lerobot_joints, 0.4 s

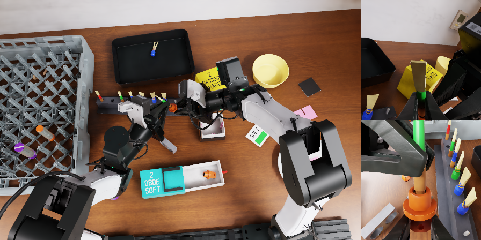R joints 16 107 65 -15 -55 -50, 358 -2 127, 7 88 -48, 100 -9 -2, 19. L joints -23 94 23 65 16 -22, 357 37 169, 76 -64 -9, -56 -72 41, 8. Camera 21 11 915, 36 -2 -93, -8 -100 -1
{"right_j1.pos": 15.8, "right_j2.pos": 106.9, "right_j3.pos": 65.1, "right_j4.pos": -15.5, "right_j5.pos": -55.1, "right_j6.pos": -50.0, "right_grip.pos": 21, "left_j1.pos": -23.3, "left_j2.pos": 93.7, "left_j3.pos": 23.3, "left_j4.pos": 65.4, "left_j5.pos": 16.1, "left_j6.pos": -21.7, "left_grip.pos": 8}

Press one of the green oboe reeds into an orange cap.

{"right_j1.pos": 15.8, "right_j2.pos": 106.8, "right_j3.pos": 65.1, "right_j4.pos": -15.5, "right_j5.pos": -55.2, "right_j6.pos": -50.1, "right_grip.pos": 16, "left_j1.pos": -24.5, "left_j2.pos": 97.1, "left_j3.pos": 22.8, "left_j4.pos": 69.5, "left_j5.pos": 14.8, "left_j6.pos": -21.7, "left_grip.pos": 2}
